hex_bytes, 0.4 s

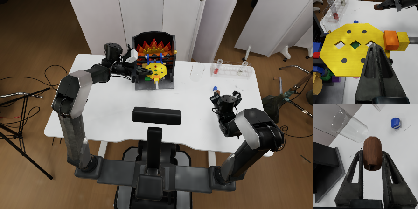R 317 768 499, 9 40 91, 64 68 -36, 22. L -29 633 535, 97 24 4, 4 -2 -100, 0. Camera 902, 1 87 50, 100 -1 0

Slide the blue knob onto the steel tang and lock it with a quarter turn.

6C76576D18FC789923FFF800800800800800800FFF
